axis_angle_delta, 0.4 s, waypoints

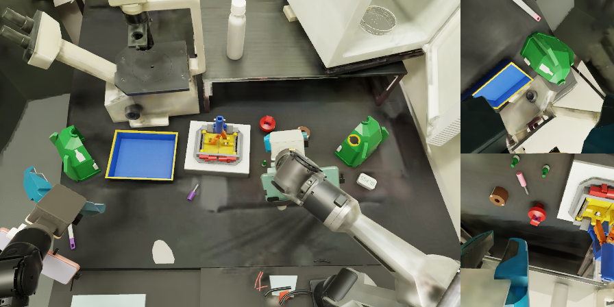R 359 -203 188, 61 -18 -77, 7 98 -18, 22. L 288 305 172, 73 7 -68, 43 72 54, 24. Camera -2 10 846, 45 -10 -89, -12 -99 5

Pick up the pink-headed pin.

right position: -0.2 -1.4 -0.6; rotation: 0.68 -0.07 -0.73 42.0; gripper: 2.1
left position: -3.5 3.8 -7.7; rotation: -0.54 0.39 0.74 41.3; gripper: 2.4
